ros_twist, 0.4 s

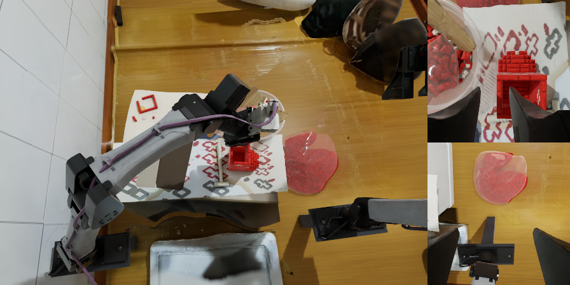R 270 -446 304, 45 0 -89, -1 -100 -1, 87. L 262 -99 132, -11 -71 -70, -99 17 -1, 34. Camera 46 25 741, 33 -4 -94, -12 -99 0

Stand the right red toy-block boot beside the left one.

right_twist: {linear: {x: 0.000, y: 0.000, z: 0.000}, angular: {x: 0.00, y: 0.00, z: 0.00}}
right_gripper: {position: 0.087}
left_twist: {linear: {x: 0.001, y: 0.001, z: -0.052}, angular: {x: 0.00, y: -0.01, z: -0.01}}
left_gripper: {position: 0.034}
